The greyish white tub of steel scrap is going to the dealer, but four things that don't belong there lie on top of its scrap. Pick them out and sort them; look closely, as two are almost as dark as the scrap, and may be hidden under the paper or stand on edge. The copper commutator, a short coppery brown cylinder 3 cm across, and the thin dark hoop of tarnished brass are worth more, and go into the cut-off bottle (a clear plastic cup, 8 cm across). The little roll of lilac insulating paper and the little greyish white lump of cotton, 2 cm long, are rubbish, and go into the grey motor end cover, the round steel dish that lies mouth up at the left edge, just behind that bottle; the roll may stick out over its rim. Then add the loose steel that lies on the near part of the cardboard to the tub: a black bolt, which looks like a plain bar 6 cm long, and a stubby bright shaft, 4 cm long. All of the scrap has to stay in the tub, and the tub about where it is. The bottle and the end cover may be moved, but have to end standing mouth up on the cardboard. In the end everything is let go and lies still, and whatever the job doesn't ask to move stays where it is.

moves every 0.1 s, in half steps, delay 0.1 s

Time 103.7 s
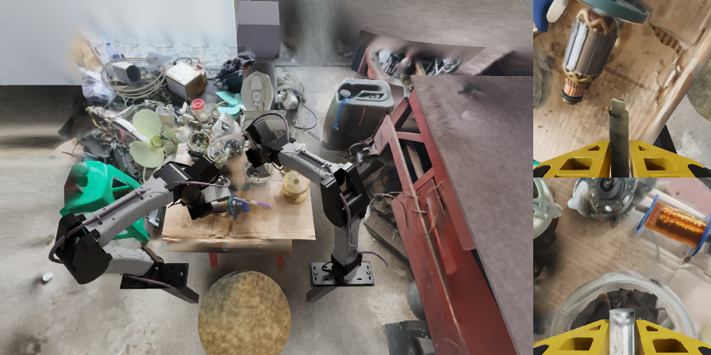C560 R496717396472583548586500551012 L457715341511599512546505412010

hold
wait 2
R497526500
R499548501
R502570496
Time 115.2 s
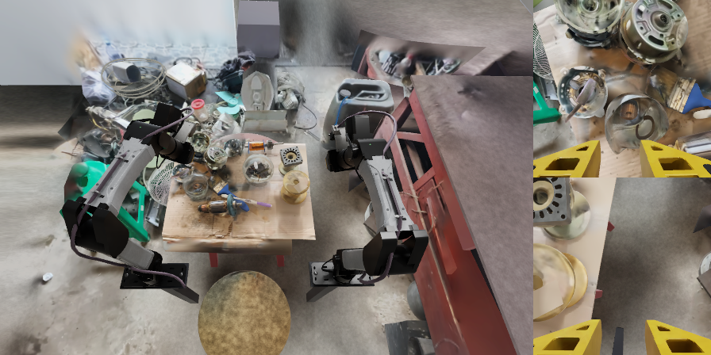C560 R563695376491589544598500519023 L438696381509591540596503471021

L472498484500490494500
L475498485502492493500
L482498484500494494500
L488498484500496494500
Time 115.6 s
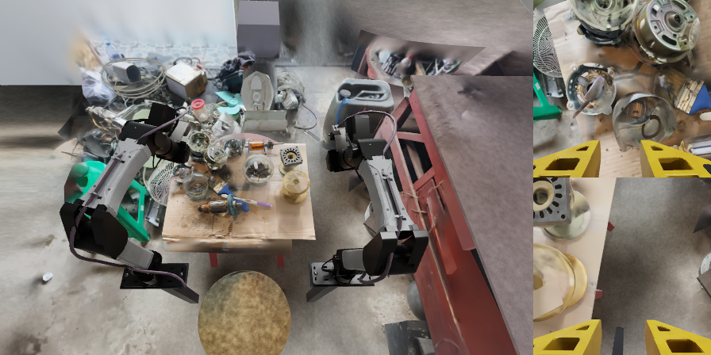C560 R563695376491589544598500519023 L435696381508591540597503475021

L492498485
L494498484
L494500484
L494498484
L495500488
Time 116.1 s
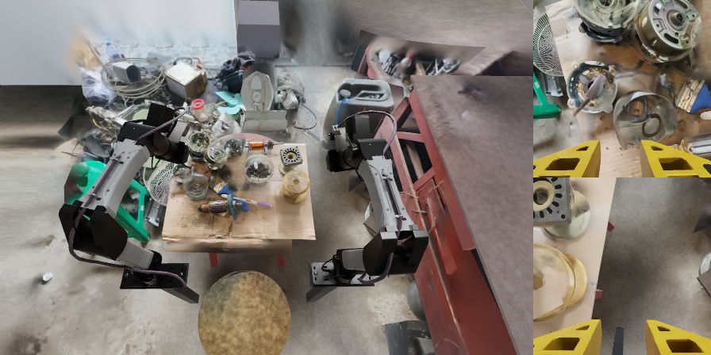C560 R563695376491589544598500519023 L434696380509591541597502476021

L496500493
L499504496
hold
hold
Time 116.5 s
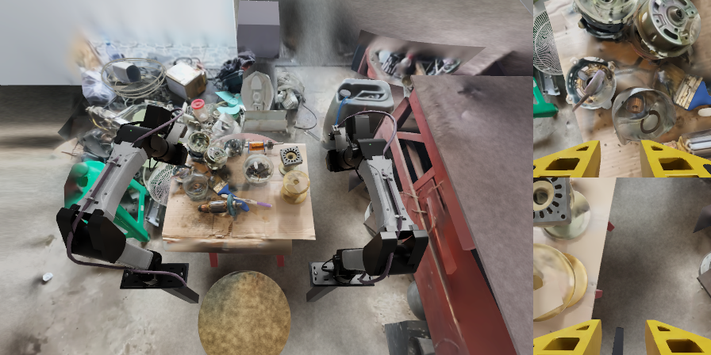C560 R563695376491589544598500519023 L434696379510591540597500476021

hold
hold
hold
hold
